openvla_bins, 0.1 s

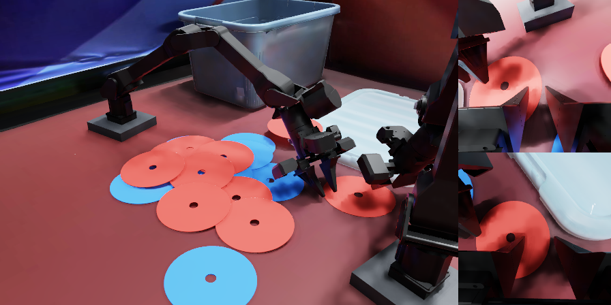R 343 71 848, -19 58 80, 96 -4 26, 49. L 212 80 836, 37 91 -16, -91 32 -27, 26. Camera 499, 0 -87 -49

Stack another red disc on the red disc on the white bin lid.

128 129 129 128 128 128 148 128 129 128 128 128 128 76
